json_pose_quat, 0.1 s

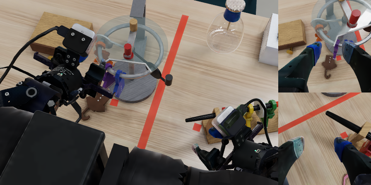R 217 -129 119, 31 70 -65, 88 -46 -7, 44. L 281 126 207, 82 -9 -56, -17 -98 -9, 33. Camera -49 -77 800, 43 14 -89, 31 -95 0
{"right": {"position": [0.217, -0.129, 0.119], "rotation": [0.244, -0.783, -0.457, -0.343], "gripper": 0.044}, "left": {"position": [0.281, 0.126, 0.207], "rotation": [0.001, 0.879, -0.095, 0.467], "gripper": 0.033}}

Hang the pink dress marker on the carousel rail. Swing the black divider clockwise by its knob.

{"right": {"position": [0.222, -0.156, 0.104], "rotation": [0.208, -0.809, -0.456, -0.307]}, "left": {"position": [0.284, 0.085, 0.207], "rotation": [0.017, 0.878, -0.092, 0.470], "gripper": 0.034}}
